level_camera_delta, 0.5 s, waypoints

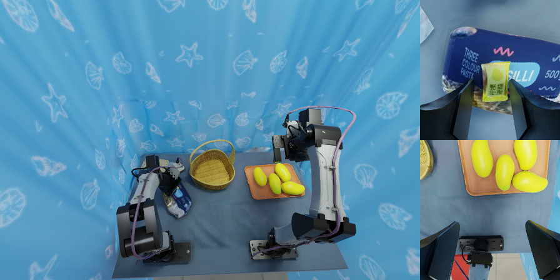R 315 575 400, -1 89 46, 100 -1 4, 87. L -190 818 391, 38 85 37, 69 0 -72, 44. Camera 893, 0 75 66, 100 -1 0

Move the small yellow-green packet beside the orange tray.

L502486498498500500456
